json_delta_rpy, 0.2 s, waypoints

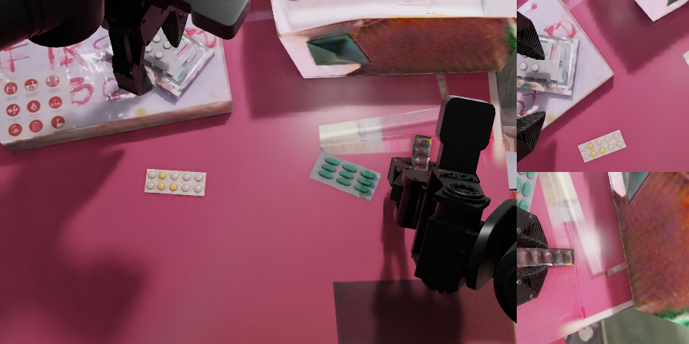R 449 -204 21, 57 -9 -81, -16 -99 0, 22. L 553 131 84, -4 -3 -100, -91 41 2, 63. Camera 156 -7 856, 32 1 -95, 3 -100 0

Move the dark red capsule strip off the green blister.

{"right": {"position": {"x": -1.0, "y": -1.0, "z": -8.2}, "rotation": {"roll": -0.4, "pitch": 0.4, "yaw": 0.0}, "grip": 0.12}, "left": {"position": {"x": -12.7, "y": -1.4, "z": -0.8}, "rotation": {"roll": -0.6, "pitch": 0.0, "yaw": 2.0}, "grip": 0.61}}
